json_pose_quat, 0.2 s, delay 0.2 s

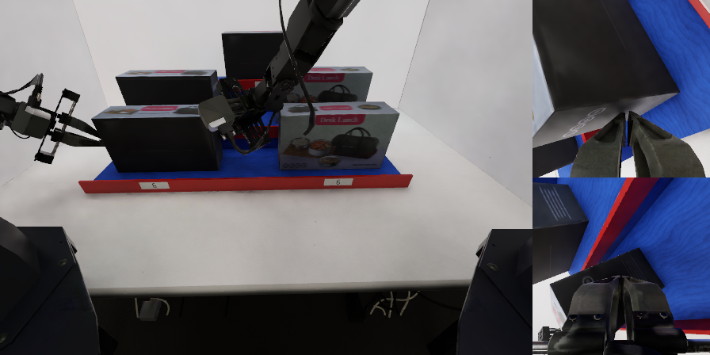R 375 112 87, 41 60 -69, -51 -47 -72, 0. L 356 377 82, 39 -65 -65, -56 39 -73, 0. Camera -95 5 317, 80 1 -60, 1 -100 -1
{"right": {"position": [0.375, 0.112, 0.087], "rotation": [0.388, -0.853, 0.340, -0.084], "gripper": 0.000}, "left": {"position": [0.356, 0.377, 0.082], "rotation": [0.051, -0.363, 0.833, -0.415], "gripper": 0.000}}

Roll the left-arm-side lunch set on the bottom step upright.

{"right": {"position": [0.352, 0.137, 0.096], "rotation": [0.406, -0.855, 0.317, -0.064]}, "left": {"position": [0.360, 0.343, 0.089], "rotation": [0.027, -0.322, 0.842, -0.431]}}
